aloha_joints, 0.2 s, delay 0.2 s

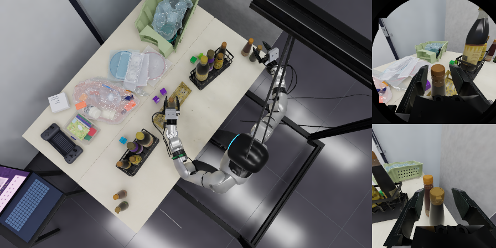R joints 4 -57 -31 47 56 -11 36, 244 -520 141, 94 -35 -2, -35 -94 -1, 54. L joints -52 25 -35 23 -40 2 -20, 418 -36 154, 62 -78 1, -78 -62 -2, 43. Camera 157 174 1410, 10 -12 -99, -78 -62 0
[-0.909, 0.434, -0.619, 0.403, -0.705, 0.038, -0.356, 0.54, 0.071, -0.989, -0.534, 0.819, 0.969, -0.185, 0.624, 0.68]

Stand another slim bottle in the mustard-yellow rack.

[-0.800, 0.638, -0.550, 0.040, -0.827, 0.222, -0.244, 0.66, 0.058, -0.991, -0.520, 0.829, 0.959, -0.190, 0.626, 0.00]
